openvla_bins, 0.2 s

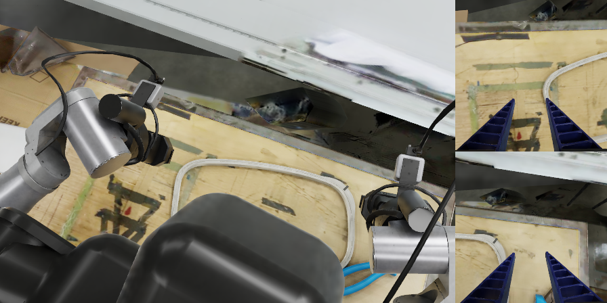R 305 89 1053, 16 -23 96, 98 18 -11, 47. L -136 -4 1080, 24 5 97, 92 32 -24, 47. Camera 1100, 0 -36 -93

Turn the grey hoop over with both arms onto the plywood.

118 138 139 96 121 125 113 132 148 136 102 110 118 113
